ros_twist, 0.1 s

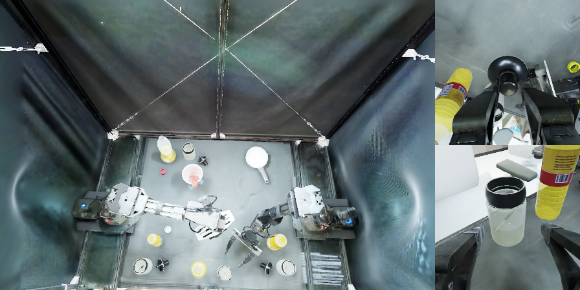R -196 -80 77, -78 60 -17, 61 79 -1, 67. L -95 0 207, 3 -1 -100, 51 -86 2, 22. Camera -221 8 1250, 44 -1 -90, 3 -100 2

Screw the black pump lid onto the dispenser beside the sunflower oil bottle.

right_twist: {linear: {x: -0.016, y: 0.010, z: -0.027}, angular: {x: 0.02, y: 0.00, z: 0.08}}
right_gripper: {position: 0.067}
left_twist: {linear: {x: -0.004, y: -0.013, z: -0.018}, angular: {x: 0.00, y: 0.00, z: 0.00}}
left_gripper: {position: 0.000}
